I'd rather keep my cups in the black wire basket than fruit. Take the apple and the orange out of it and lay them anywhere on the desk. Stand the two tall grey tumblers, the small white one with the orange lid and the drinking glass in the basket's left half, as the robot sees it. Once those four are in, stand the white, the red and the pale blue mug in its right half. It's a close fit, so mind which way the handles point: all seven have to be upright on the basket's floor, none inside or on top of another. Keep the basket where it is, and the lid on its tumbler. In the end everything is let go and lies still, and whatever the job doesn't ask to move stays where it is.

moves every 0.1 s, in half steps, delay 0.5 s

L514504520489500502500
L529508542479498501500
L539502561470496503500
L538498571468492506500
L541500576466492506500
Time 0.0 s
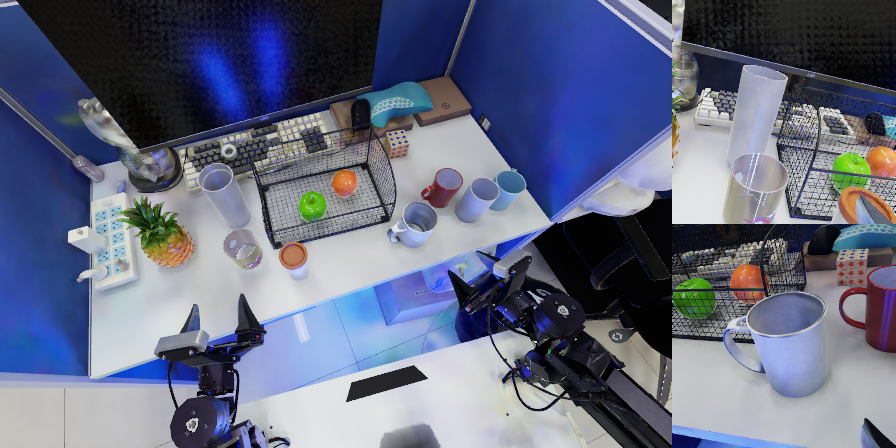C563 R569663310444522580583518553088 L448645285486497599595473513088

L544502574466492504500
L546504575465494502500
L548512573463496501500
L548514573461498501500
L550516572459500500500
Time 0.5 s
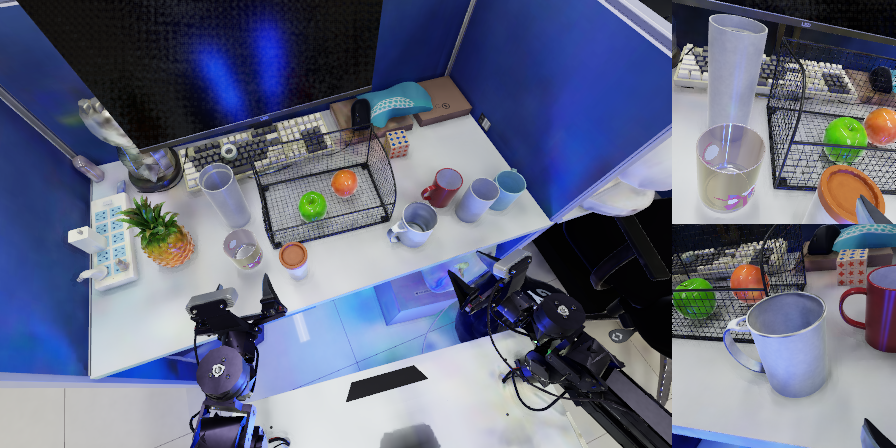C563 R569663310444522580583518553088 L458649297488522597596477517088

L551516570459500500500
L552520566457500500500
L545522567457502500500
L541526570457504500500
L532528572455506497500
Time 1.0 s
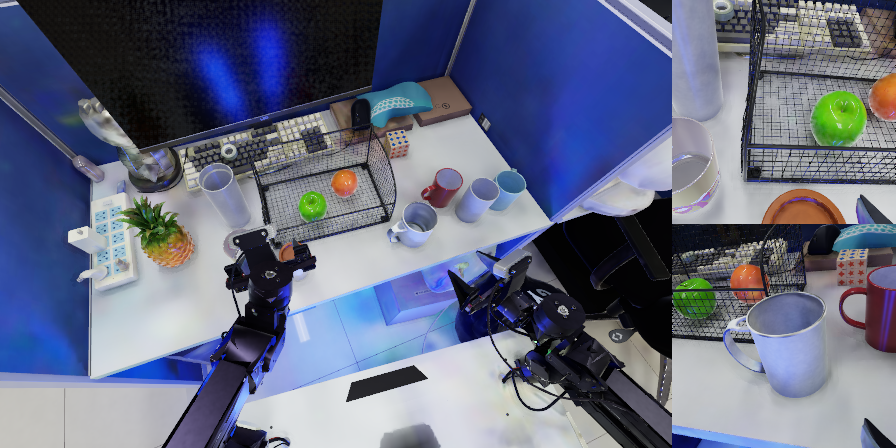C563 R569663310444522580583518553088 L470651316486551585596486524088

L526532572455506497500
L517532564457504498500
L515530555461506499500
L511522540467504498500
L505518528474504498500
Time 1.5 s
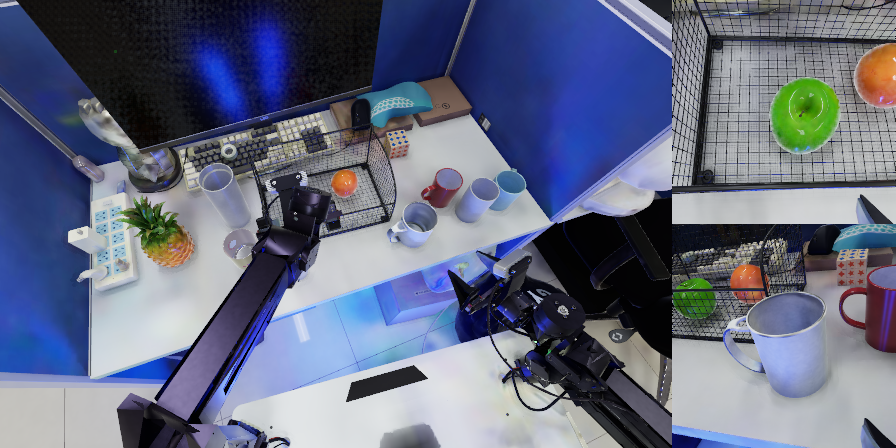C563 R569663310444522580583518553088 L482655336488575565597494525088

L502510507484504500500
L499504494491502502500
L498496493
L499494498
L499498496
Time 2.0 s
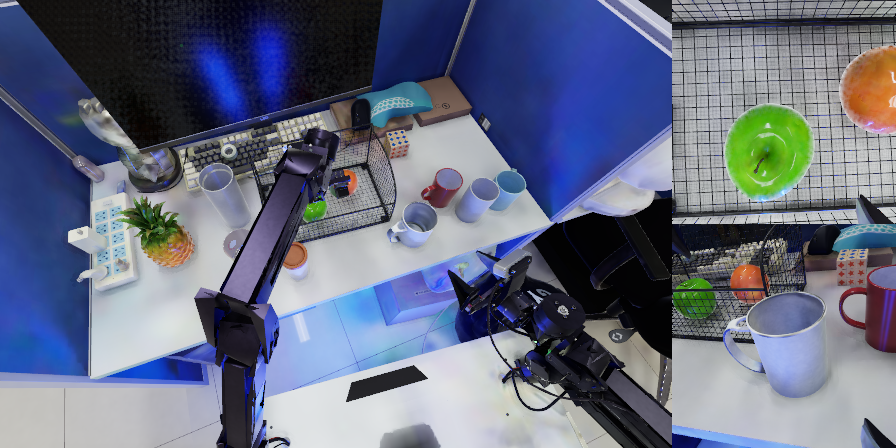C563 R569663310444522580583518553088 L486662353492590542597497524088

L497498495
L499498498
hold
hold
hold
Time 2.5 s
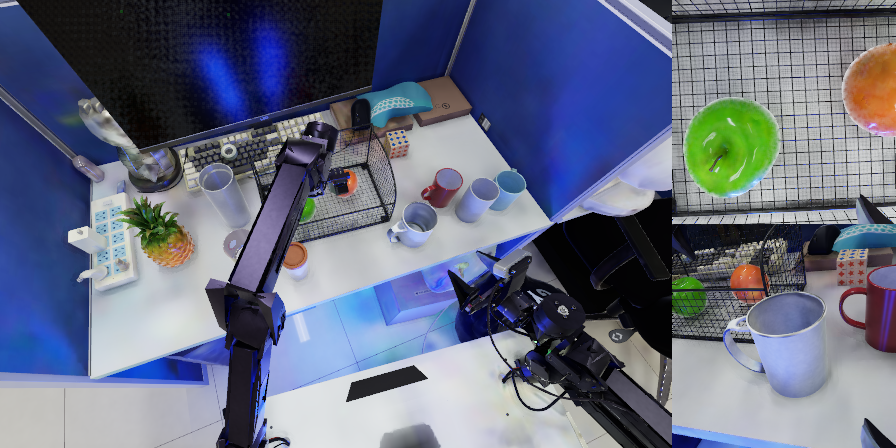C563 R569663310444522580583518553088 L486663354493592537597498524088

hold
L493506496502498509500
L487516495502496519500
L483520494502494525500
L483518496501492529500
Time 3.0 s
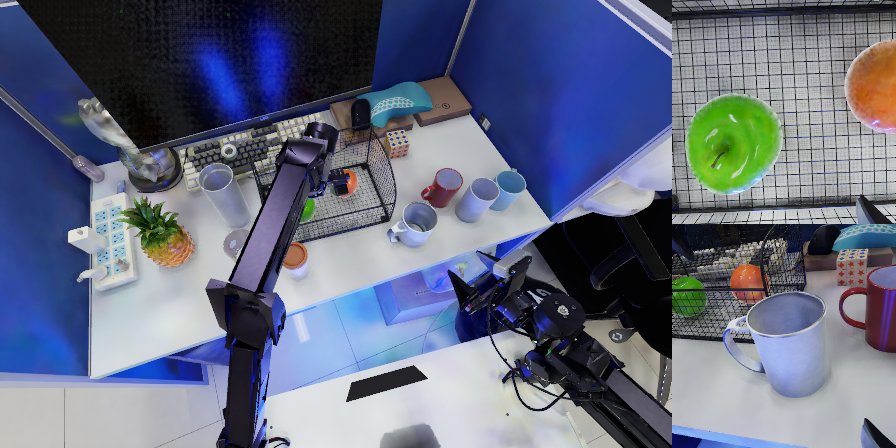C563 R569663310444522580583518553088 L486663353492593537597499524088

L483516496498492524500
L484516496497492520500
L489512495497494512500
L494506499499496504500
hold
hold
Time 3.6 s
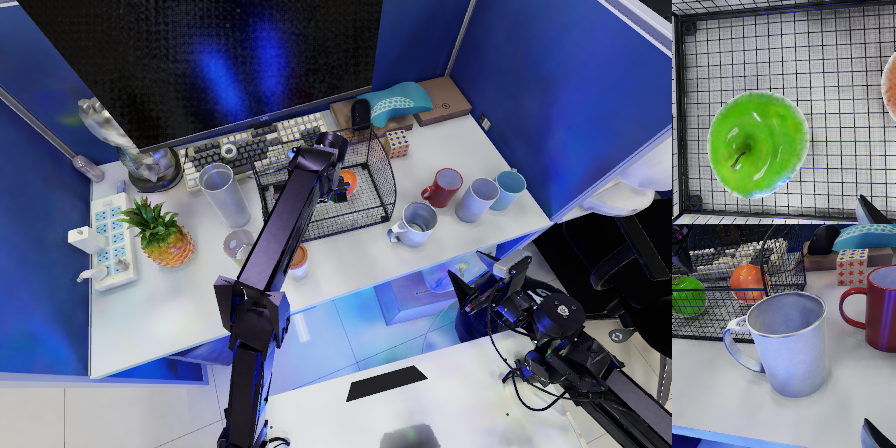C563 R569663310444522580583518553088 L483667352476590536595515526088

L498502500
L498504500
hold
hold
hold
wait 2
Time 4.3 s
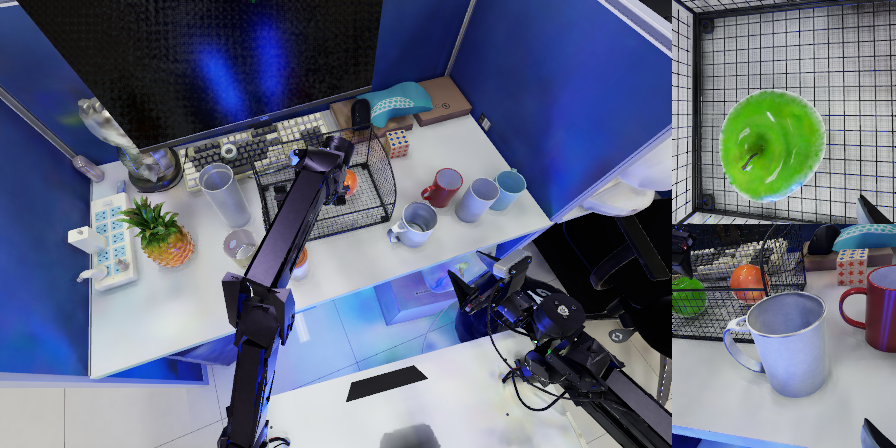C563 R569663310444522580583518553088 L482668351470589535594522527088

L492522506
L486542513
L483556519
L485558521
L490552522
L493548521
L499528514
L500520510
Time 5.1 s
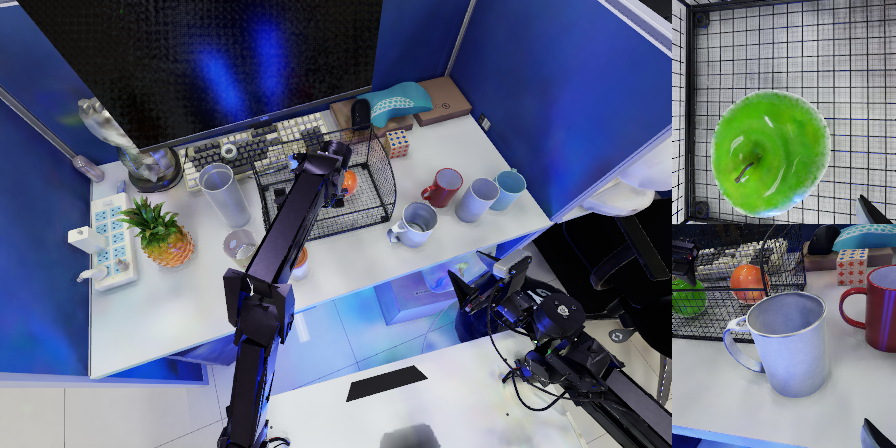C563 R569663310444522580583518553088 L480674352469589533593522528088

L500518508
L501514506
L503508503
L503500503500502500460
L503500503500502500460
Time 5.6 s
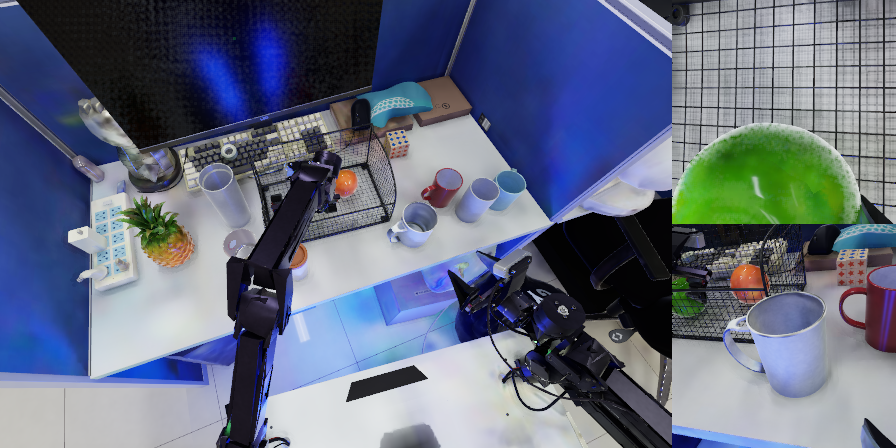C563 R569663310444522580583518553088 L477685355468589533593522529088

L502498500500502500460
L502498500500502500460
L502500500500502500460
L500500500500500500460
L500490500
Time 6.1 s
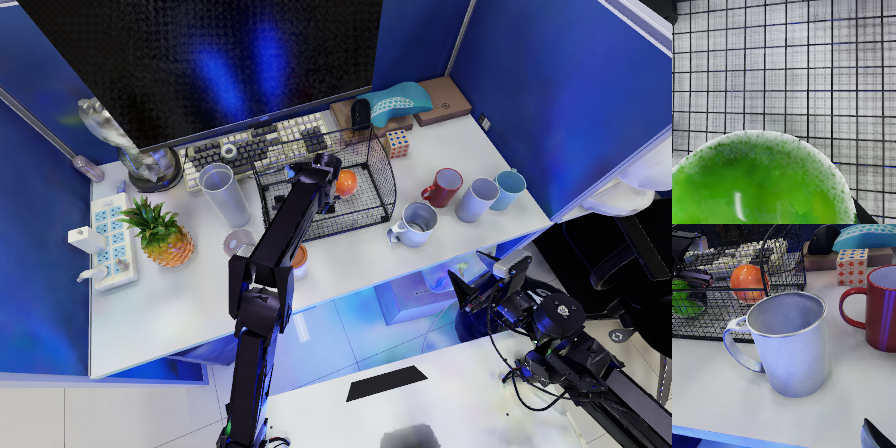C563 R569663310444522580583518553088 L477687356469589534593522529077

L500480500
L500464500
L500452500
L500466498
L499486496
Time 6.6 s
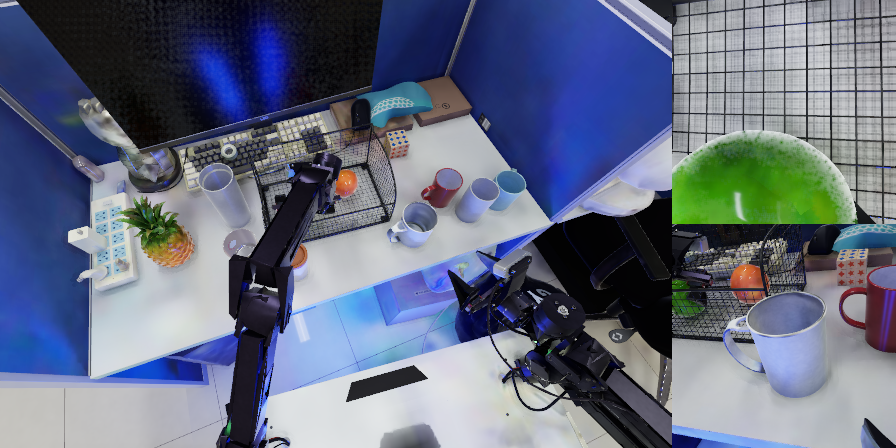C563 R569663310444522580583518553088 L477687356469589534593522528075

L499494496
L500494498
L500494500
L498494500
L500494500
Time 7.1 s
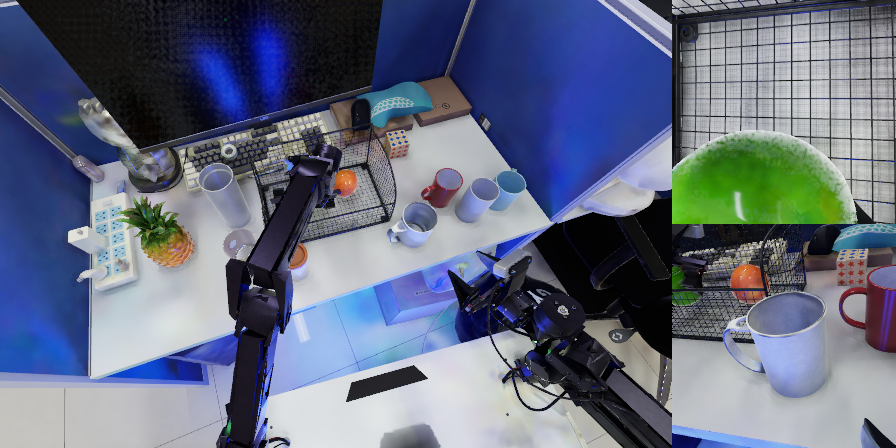C563 R569663310444522580583518553088 L477681357469589534593522528075

L500494500
L500494500
L500496500
hold
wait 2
L510472494500504500490
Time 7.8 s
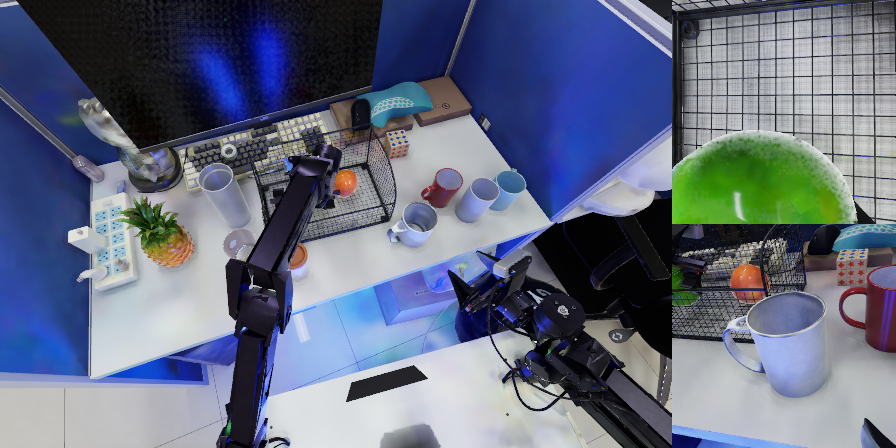C563 R569663310444522580583518553088 L477680356469589533593523528075

L520446486500508500490
L532414479500514500490
L542398473500518500490
L544404461498520500490
L547412452496520501490
L558444432496518501490
L565472413496518501490
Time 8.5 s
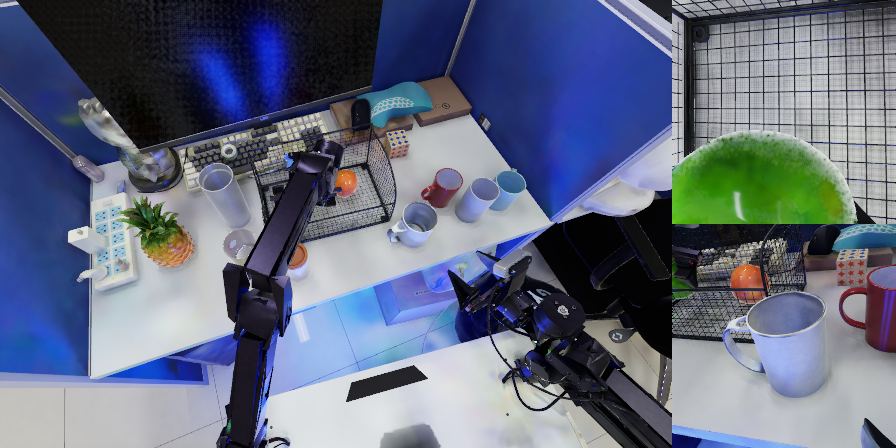C563 R569663310444522580583518553088 L478673355469589535594522526075

L571508410498518501490
L573530419502518500490
L566564442504516501490
L558584463504516499490
L546600487504514499490
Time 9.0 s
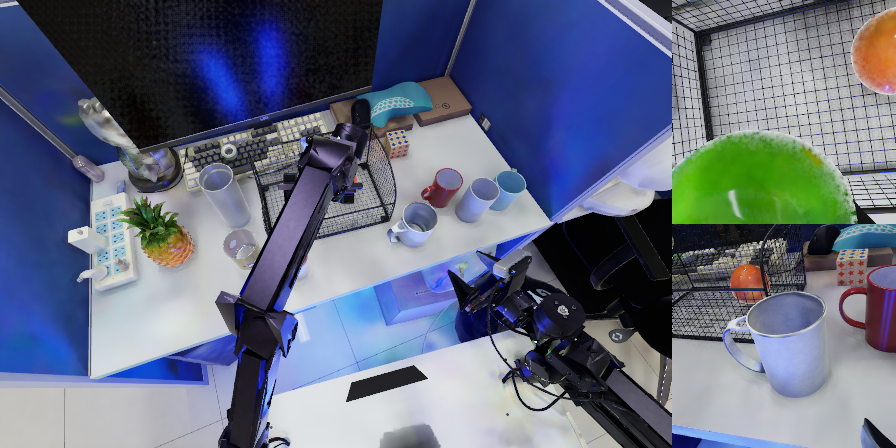C563 R569663310444522580583518553088 L488653346475589539597521514075

L539604499504514499490
L535592509504514499490
L533586510502514499490
L527568509502510499490
L521552507502508500490
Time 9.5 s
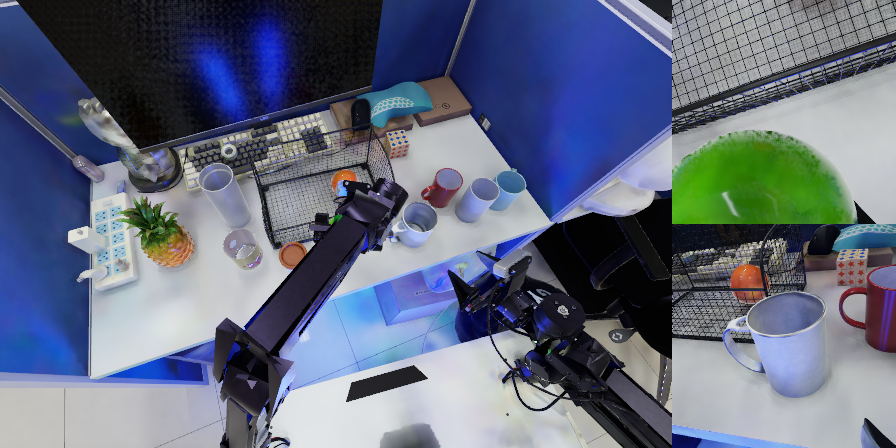C563 R569663310444522580583518553088 L505665326481590540597522497075

L516538504500506500490
L510532500
L506522499
L506514499
L504512499
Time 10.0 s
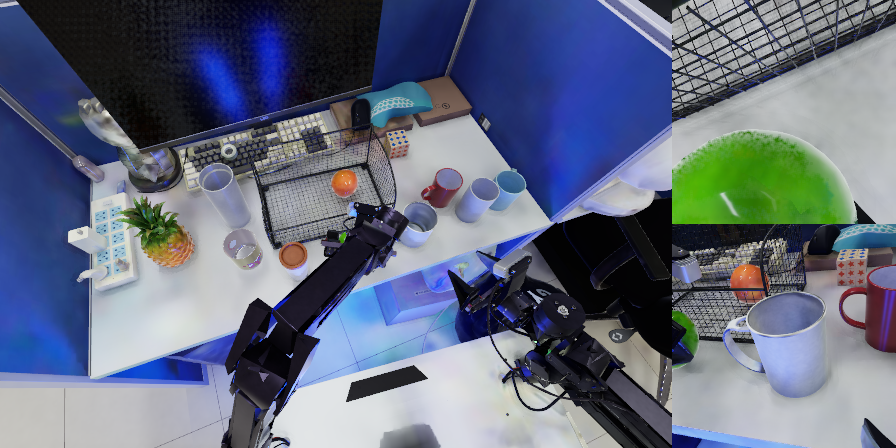C563 R569663310444522580583518553088 L511683326485589543597521491075

L504512499
L504512499
L504510499
L502508499
hold
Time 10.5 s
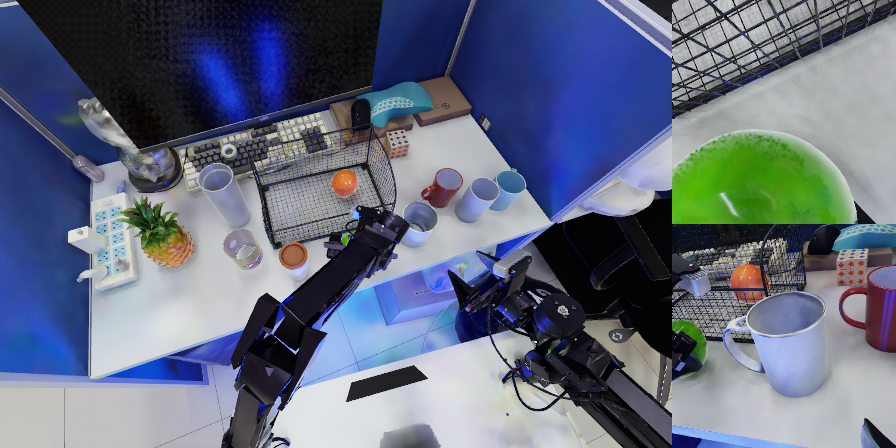C563 R569663310444522580583518553088 L512687327485589544597521489075

hold
L500502500500502500514
L500502500500502500514
L500500500500500500511
hold
hold
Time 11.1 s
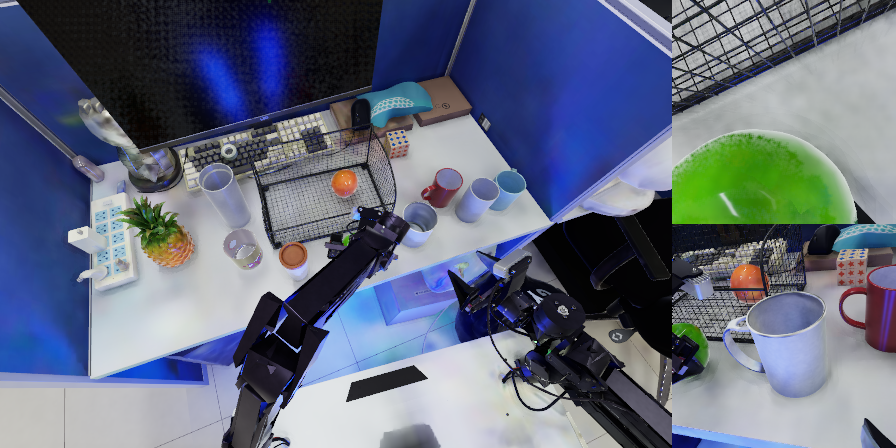C563 R569663310444522580583518553088 L512688327486589544597521488075

hold
hold
L502468490
L504436483
L506406477
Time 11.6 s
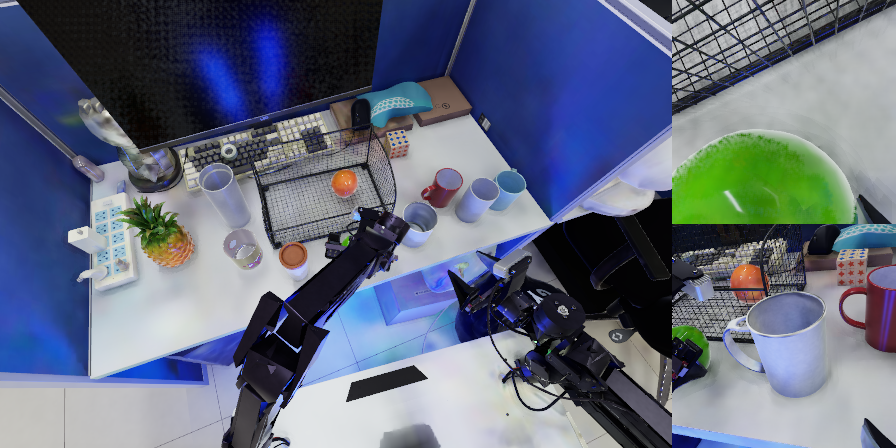C563 R569663310444522580583518553088 L513688327486589544597521488087

L506394477
L498434483
L494474490
L493498496
L494498501
L496498501
L496498501
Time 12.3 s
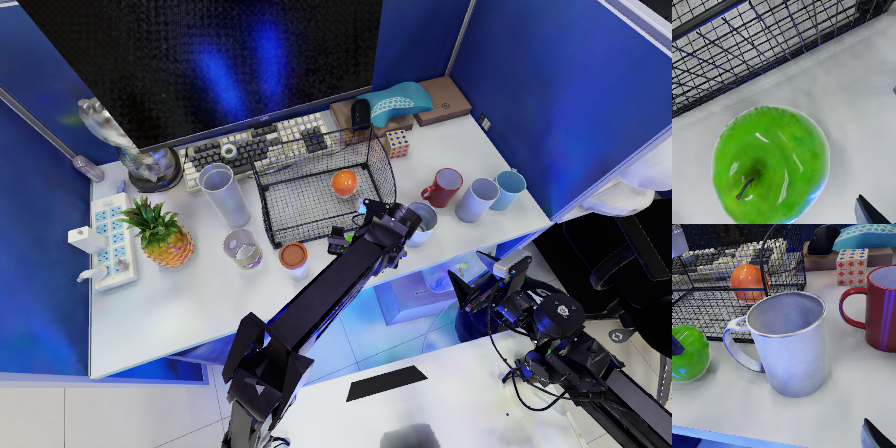C563 R569663310444522580583518553088 L515672323487589544597520487087

L496498501
hold
hold
L494488523505500497500
L491474547510500494500
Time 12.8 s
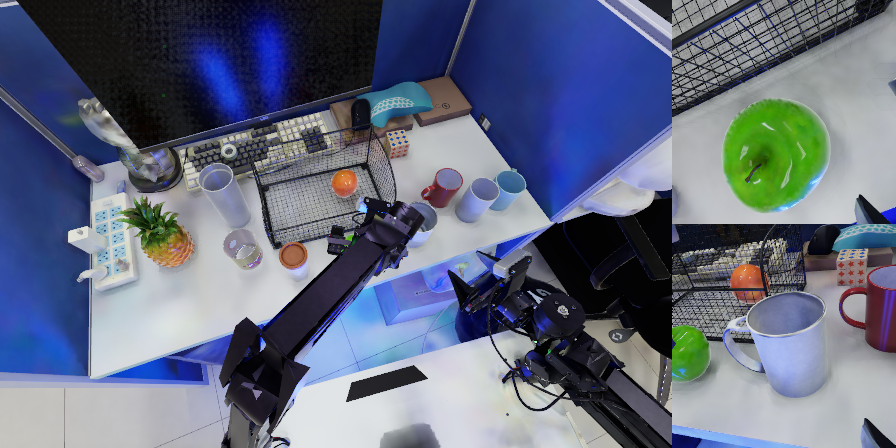C563 R569663310444522580583518553088 L514671322486589543597521487087

L487460577517502488500
L487458594518504484500
L490464600519506482500
L492468601517506480500
L492488601516508477500
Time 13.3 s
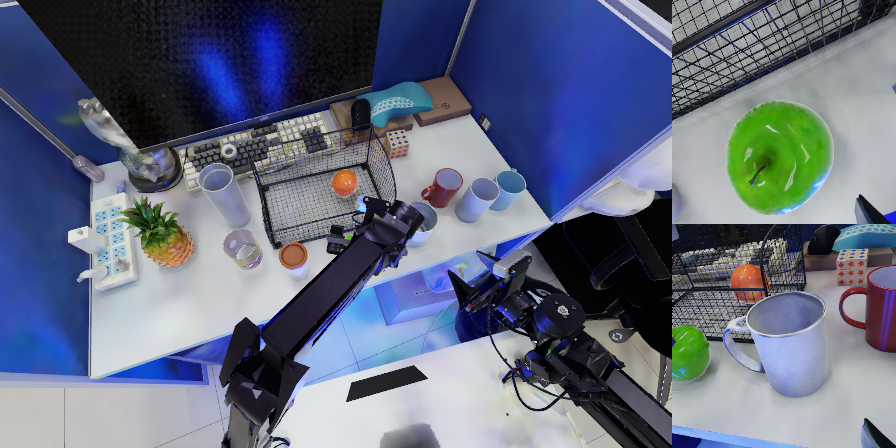C563 R569663310444522580583518553088 L513670324486588545597521488087

L493504603516508475500
L493518595514508477500
L498518584513508479500
L502512566511508482500
L507508555510508484500
